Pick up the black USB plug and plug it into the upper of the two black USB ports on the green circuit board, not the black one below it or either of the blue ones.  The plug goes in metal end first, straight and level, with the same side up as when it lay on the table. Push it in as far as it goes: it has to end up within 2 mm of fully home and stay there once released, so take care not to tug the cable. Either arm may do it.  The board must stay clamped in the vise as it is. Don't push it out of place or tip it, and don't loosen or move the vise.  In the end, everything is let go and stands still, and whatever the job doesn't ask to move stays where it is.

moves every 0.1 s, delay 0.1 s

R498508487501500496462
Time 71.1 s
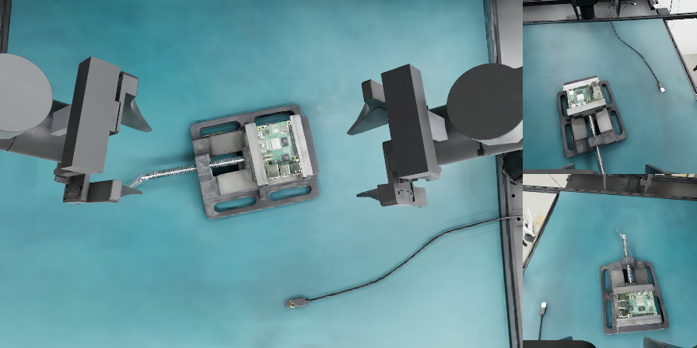C579 R531635278422562491490502600075 L469635279574567493488503401074

R495516475501499491462
R494521469501499488476
R495530468502500484500
R499534471503502482509
R501532473503503483500
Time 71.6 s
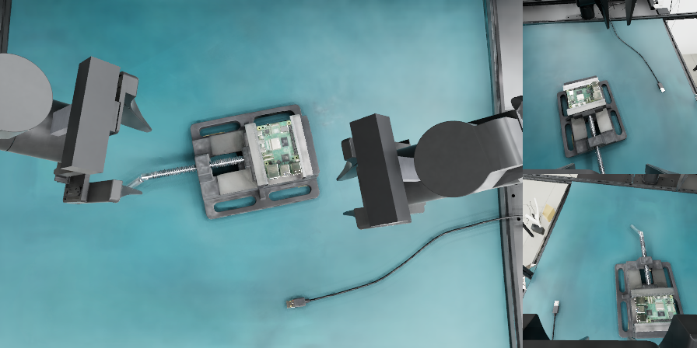C579 R527639267428568488486502599038 L469635279574567493488503401074

R501532473504503483500
R501533473504503483500
R501532474504503484500
R502535474504502483500
R503536474504502482500
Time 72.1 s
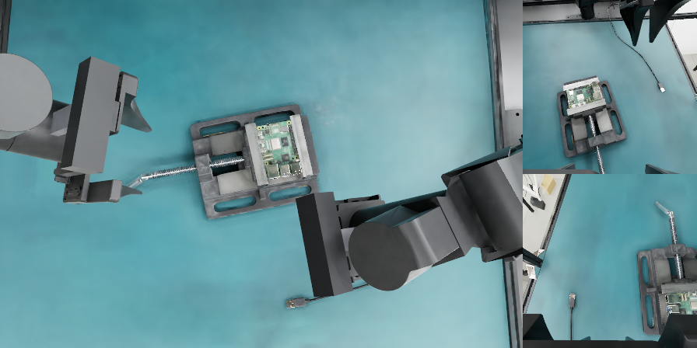C579 R525649254441580489485502599036 L469635279574567493488503401074

R502534476504502483500
R502536476504502483500
R504539476505502482500
R504537478504501482500
R505541478504500482500
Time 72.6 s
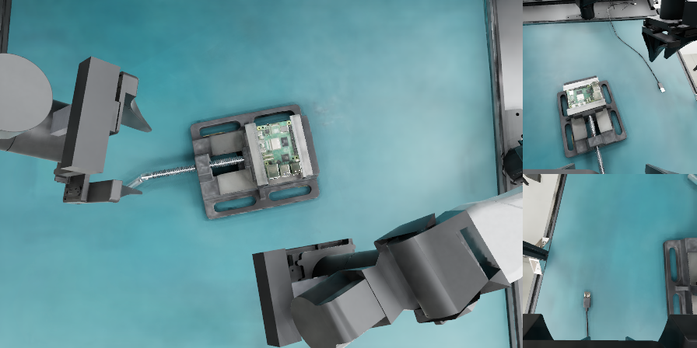C579 R521660242455589492485502599036 L469635279574567493488503401074

R507542481504500482500
R507540483504500482500
R509531488503500486500
R510528493503500487500
R511524497502501488500
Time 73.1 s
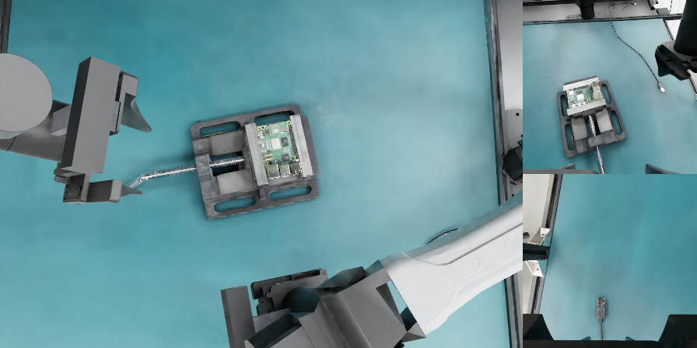C579 R519672235469595494484501599036 L469635279574567493488503401074

R508525496502500489500
R507526497503500489500
R508524498503500490500
R508521499503500491500
R509519500502500491500
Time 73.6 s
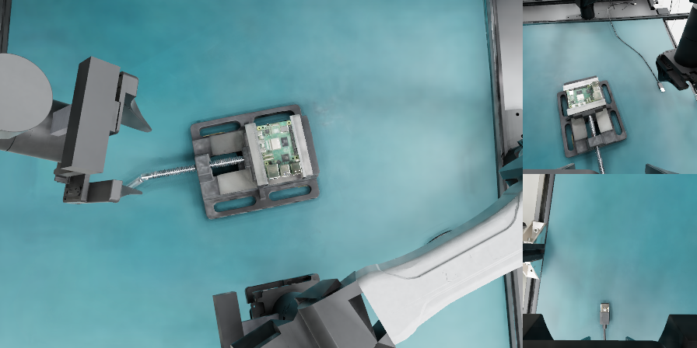C579 R519678233475597495484501599036 L469635279574567493488503401074

R508519499502500491500
R507520499502500491500
R508519500503500492500
R509516502503501493500
R509513503503501494500
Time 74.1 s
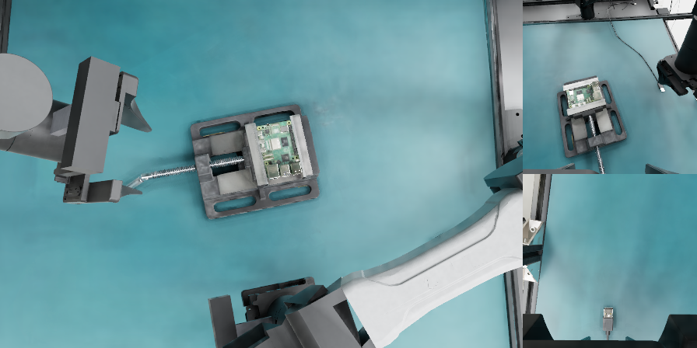C579 R518681232479598495484501599036 L469635279574567493488503401074

R509511502502501494500
R508511502502501495500
R508511502502501495500
R507510502502500495500
R506508501501500496500
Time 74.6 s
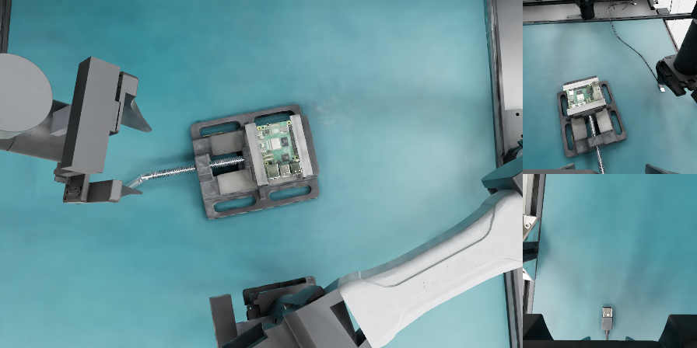C579 R519682233481598496484501599036 L469635279574567493488503401074

R504504501
hold
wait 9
R499502500500501501500
R499505500
R499508500500502501500
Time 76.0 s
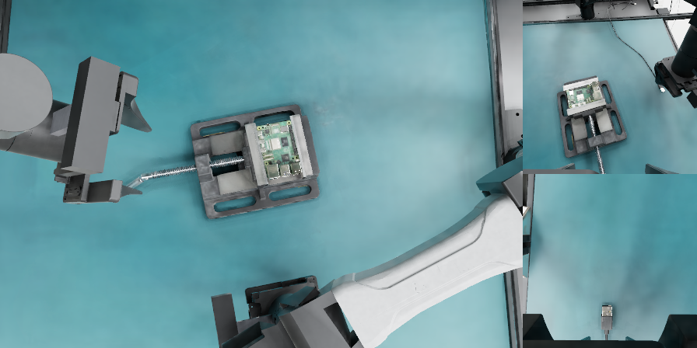C579 R521684233485599497484500599036 L469635279574567493488503401074

R499509500500503501500
R498507500500503501500
R498507499
R497508499
R498509500
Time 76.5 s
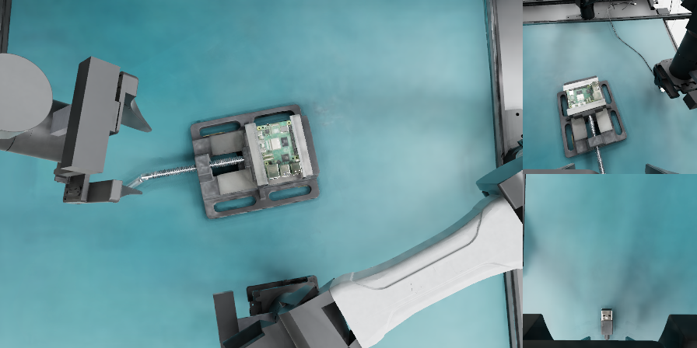C579 R521687233485599497486501599036 L469635279574567493488503401074

R498508500
R499509500
R499509500
R499509500
R498507500
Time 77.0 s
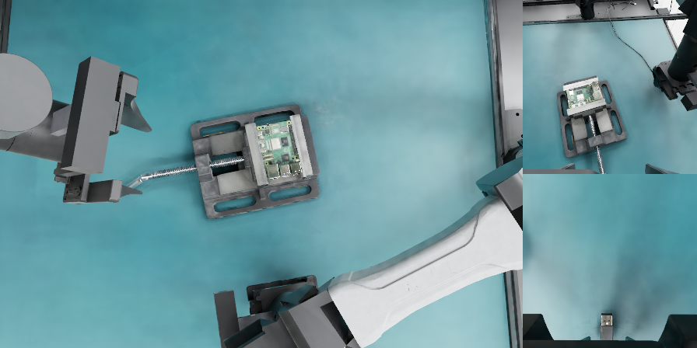C579 R521689233485599497487501599036 L469635279574567493488503401074

R498507500
R499508500
R500509501
R500509501
R500509501
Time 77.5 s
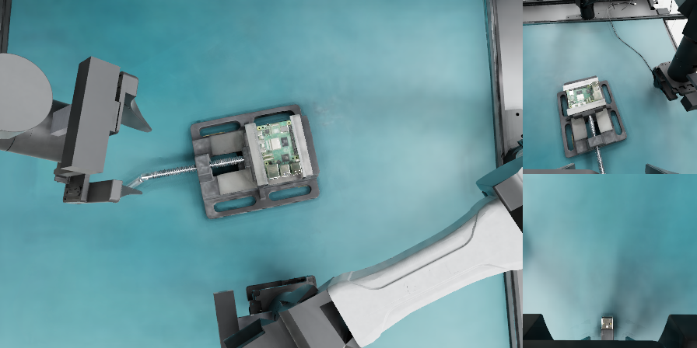C579 R521689233484599497487501599036 L469635279574567493488503401074

R499509500
R499510500
R500511500
R500513501
R501512501
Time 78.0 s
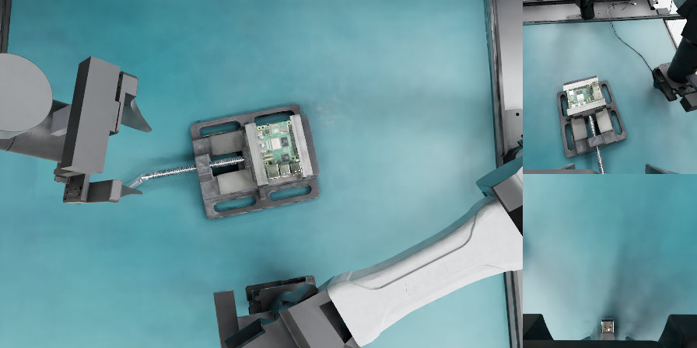C579 R521690233484599497487501599036 L469635279574567493488503401074

R500510501
R500509501
R500509501
R500509501
R500509501
R500509501
R500500500500500500500
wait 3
R500500500500500500487
R500500500500500500487
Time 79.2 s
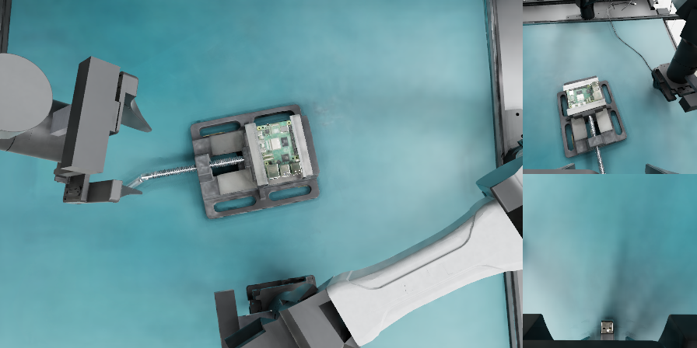C579 R521691233484599497487501599033 L469635279574567493488503401074

R500500501500500500495
R500500501500500500507
hold
hold
hold
R501500500500500500475
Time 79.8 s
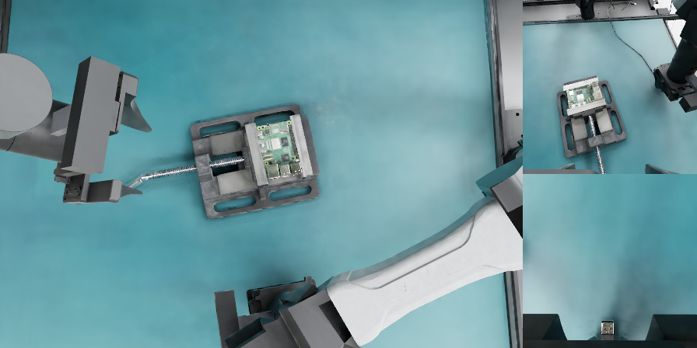C579 R521691233483599496487501599025 L469635279574567493488503401074

R501500500500500500475
R500500501501500500488
R501500501501500500489
R500500501501500500489
R500500501501500500489
R500491503501508501490
R500482506502516502490
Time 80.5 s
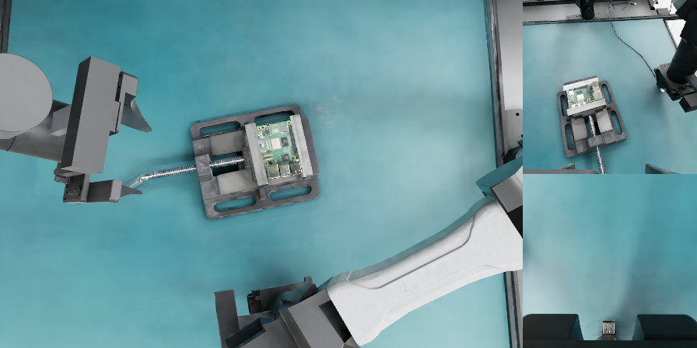C579 R521691233483599496487502599011 L469635279574567493488503401074

R501475511502523503490
R501468516502527504490
R501464521502529505490
R498463526501530506490
R498468530502530506490
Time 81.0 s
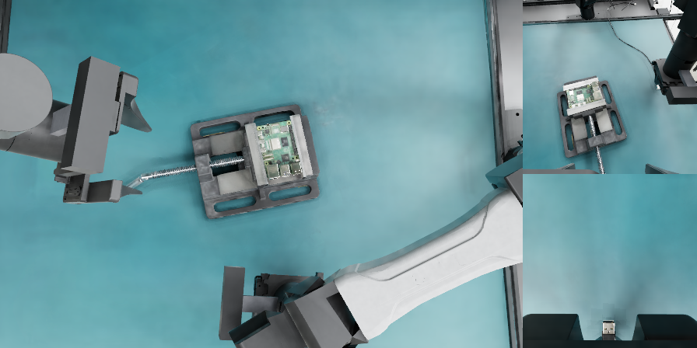C579 R522686236482598504513498599011 L469635279574567493488503401074

R499473531502530506490
R500478530502530506490
R500480530502530506490
R499480530502529506490
R498481531501529507490
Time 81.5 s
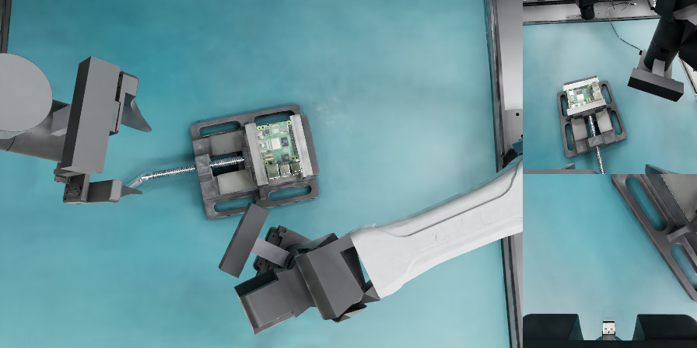C579 R522681248481597515548496588011 L469635279574567493488503401074

R498482531501529507490
R498483531502529507490
R496484530502529507490
R497485530502529507490
R498486529502528507490
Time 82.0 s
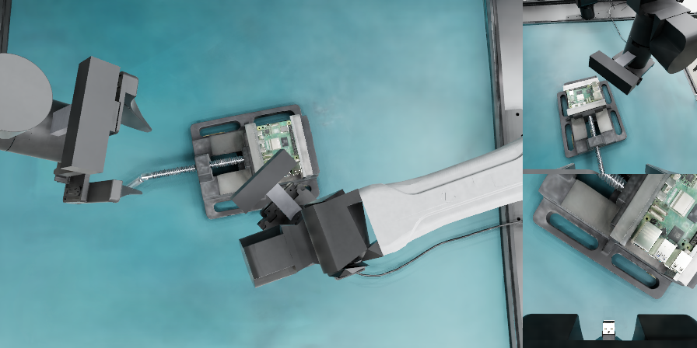C579 R521680260483595525576496565011 L469635279574567493488503401074

R499486526501525506490
R498486521501521506490
R498487514501514505490
R498488511501512505490
R498488510501510504490
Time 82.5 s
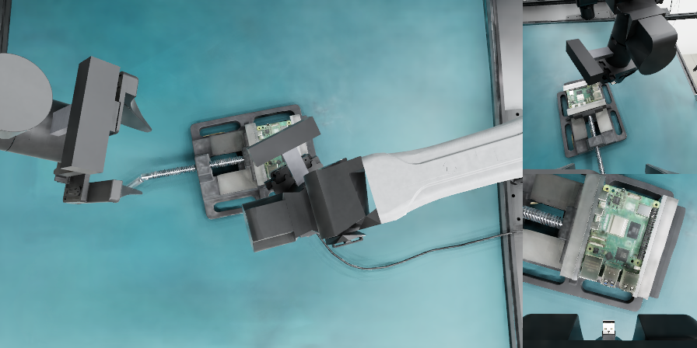C579 R521679268487594531590498543011 L469635279574567493488503401074

R498488512500510504490
R498487513501511504490
R498488513501511504490
R499488512501510504490
R499488509500507504490
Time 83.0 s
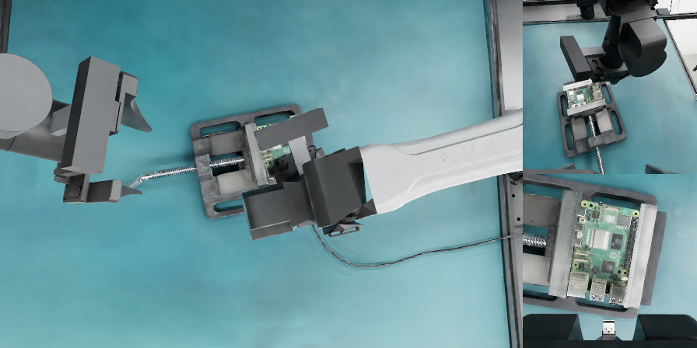C579 R520680272489594534595499532011 L469635279574567493488503401074

R499487507500505504490
R498486504500503504490
R498486502500502504490
R498486502500501503490
R498487502500501503490
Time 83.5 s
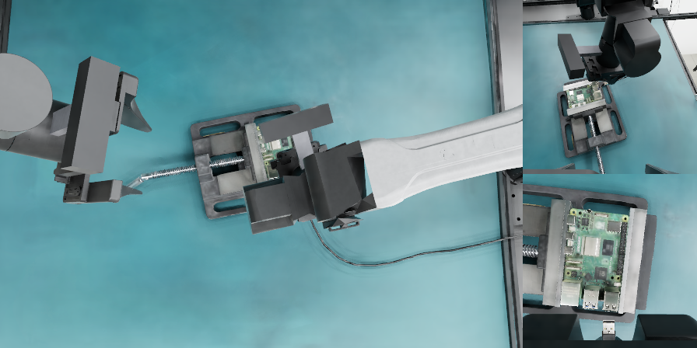C579 R521680273490593534596500528011 L469635279574567493488503401074

R499488502
R498491502
R498495501
R498498501
R497499500
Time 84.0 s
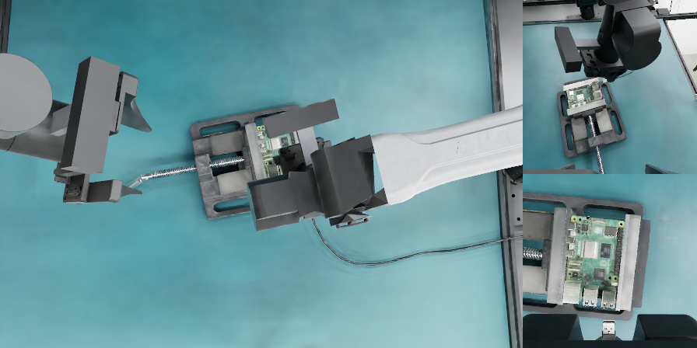C579 R521677274489593535596501527011 L469635279574567493488503401074

R497499499
R498500499
hold
R500502500
R500502500
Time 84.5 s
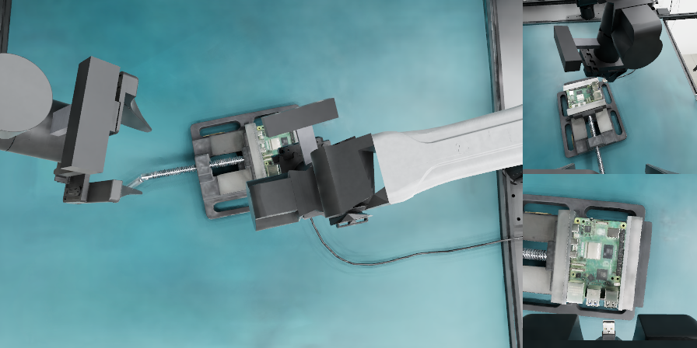C579 R520676274488593534596502527011 L469635279574567493488503401074

R500502500
R500502500
R500502500
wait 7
R499502502
R498501505
R496501507500500500490
R496501507
R497501503
R498502500
R498502499
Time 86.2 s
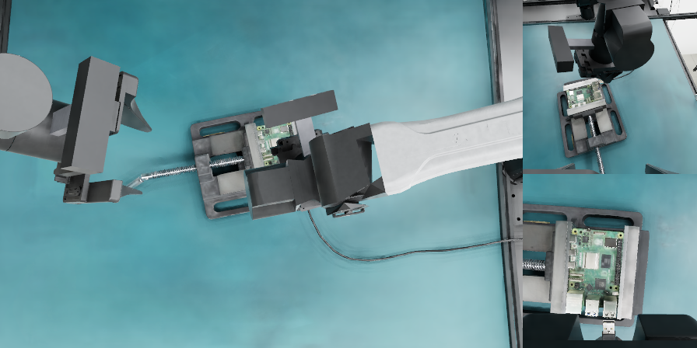C579 R520676277489593535597503525011 L469635279574567493488503401074

R498502499
R498502499
R498501499
R498501499
hold
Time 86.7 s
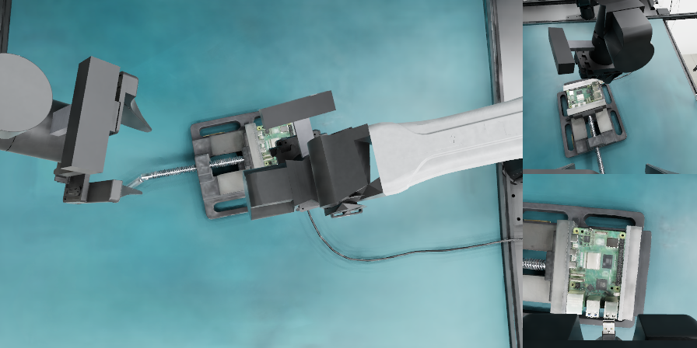C579 R519676277488593535596502527011 L469635279574567493488503401074

hold
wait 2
R500500502501500501490
R500501506
R500500511503501501490
R501500515505502501490
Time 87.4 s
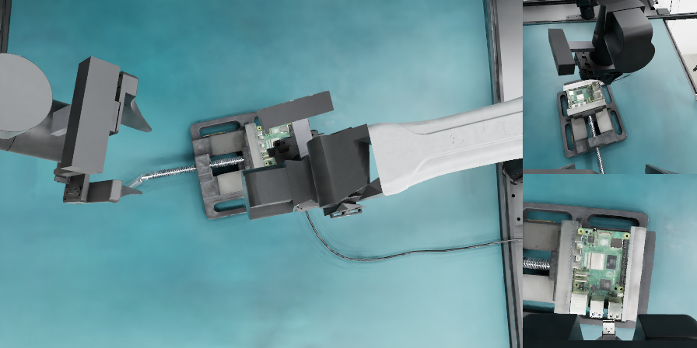C579 R518676277487593535596503527011 L469635279574567493488503401074

R502500517506503501490
R502500516506502501490
R502500519507503501490
R501500522508503501490
R501499525509504501490
R500499528510504501490
R500499528510504501490
R500499528510504501490
R500499528510504501490
R500499528510504501490
R500499527510504501490
R500499527510504501490
R500499527510504501490
R500499527510504501490
R500499527510504501490
R510501527510503496490
R519502526509503491490
R528504526509503488490
R536506525509502484490
R537508526509502483490
R539511528510502482490
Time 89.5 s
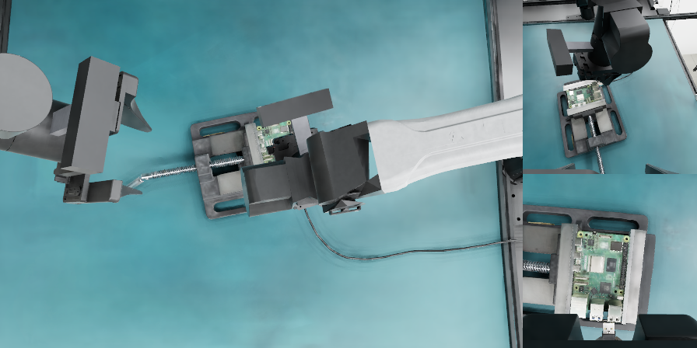C579 R519676277488593534596502527011 L469635279574567493488503401074

R534511530512502484490
R534511530512502485490
R534510530512502485490
R535509530513502485490
R535506532513502485490
R535504533513502485490
R524501537510506489490
R516499539508509492490
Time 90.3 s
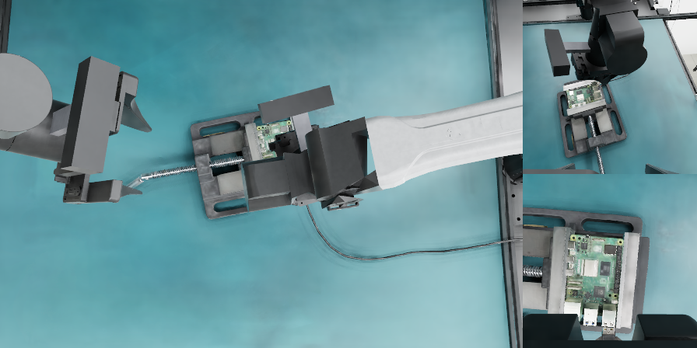C579 R519677279490593535597501526011 L469635279574567493488503401074

R510497541507511494490
R511497539509510494490
R507497541510509496490
R503496544511509498490
R500496545512510499490
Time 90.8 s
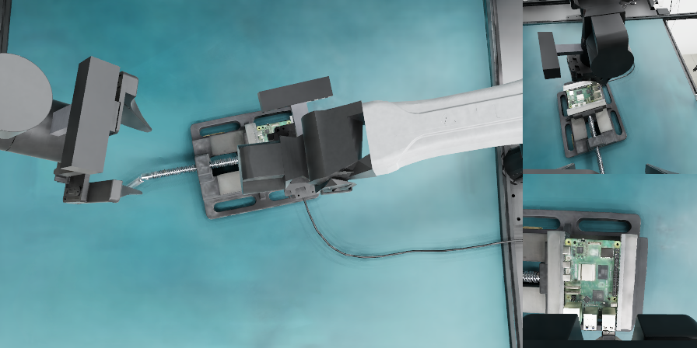C579 R519676279492596528598502521011 L469635279574567493488503401074

R500495546513509500490
R498495547514509501490
R495495548514509502490
R493494550514510503490
R491494551515510503490
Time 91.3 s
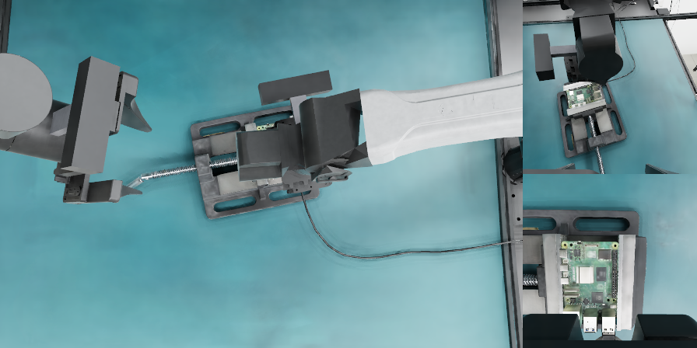C579 R519676280494597523598502518011 L469635279574567493488503401074

R491494551516510504490
R491495551518509504490
R491495551519508504490
R491495551519508504490
R491495551519508504490
R491495551519508504490
R491495551519509504490
R491495551519509504490
R494496537514506503490
R496497523509504502490
R499499510505502501490
R501500496501500500490
R501500497501501500515
R501500498501501500515
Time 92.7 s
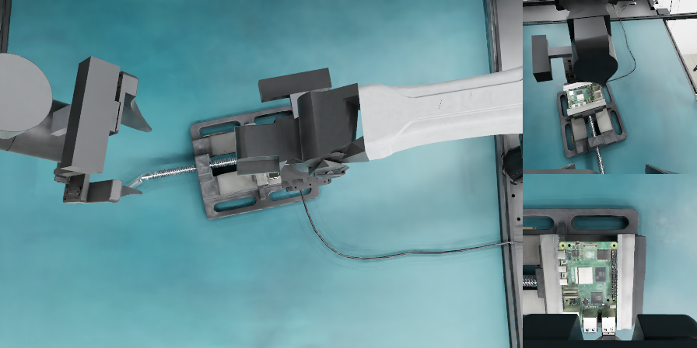C579 R519676280495598520598501517011 L469635279574567493488503401074

R501500498501501500515
R501500496
R501500495
R501500495
R501500495
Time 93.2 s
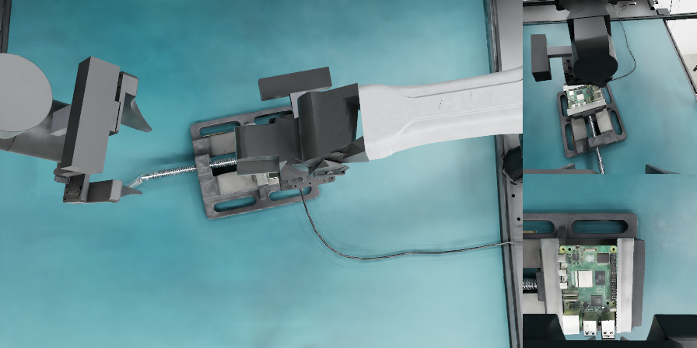C579 R518676281495597522599501517026 L469635279574567493488503401074

R501487495499500500511
R502475494499500500511
R503458489499500500524
R506449484499500499516
R511450478499499497529
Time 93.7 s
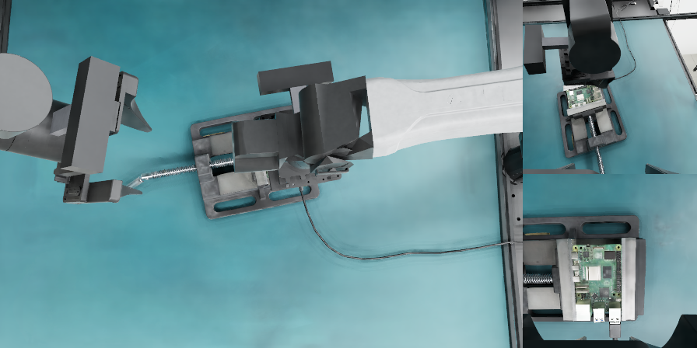C579 R516668280492597522599505516051 L469635279574567493488503401074

R516457477499499495516
R519478484500500492510
R519496492500501491500
R517505498500501491500
R512505499500500493500
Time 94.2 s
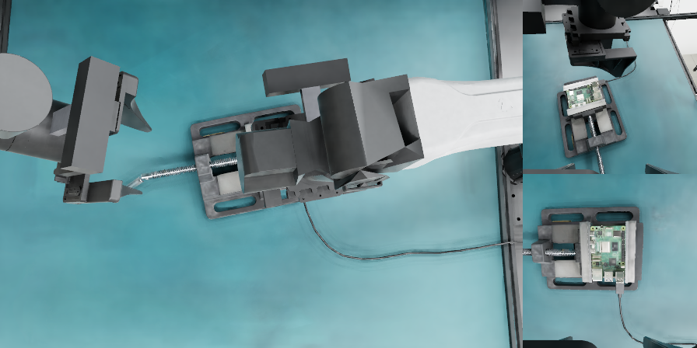C579 R517653273490597522598507516074 L469635279574567493488503401074

R508503498500500495500
R507503498500500496500
R505503498500500497500
R503502498
R502502498
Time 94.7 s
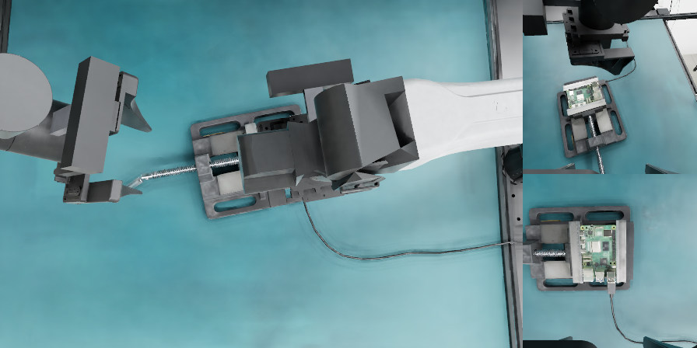C579 R519654274494597522599503515074 L469635279574567493488503401074

R501501498
hold
hold
hold
hold
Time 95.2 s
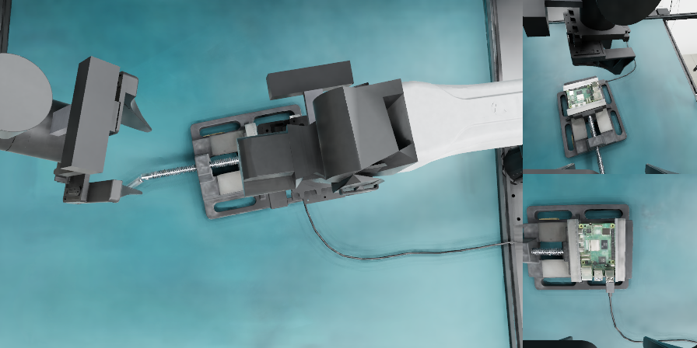C579 R520654273494597522599502516074 L469635279574567493488503401074

hold
hold
hold
hold
hold
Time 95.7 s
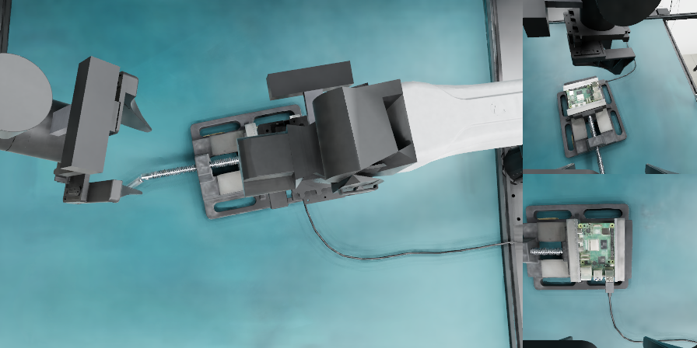C579 R520655273495597522599502516074 L469635279574567493488503401074

hold
hold
hold
hold
hold
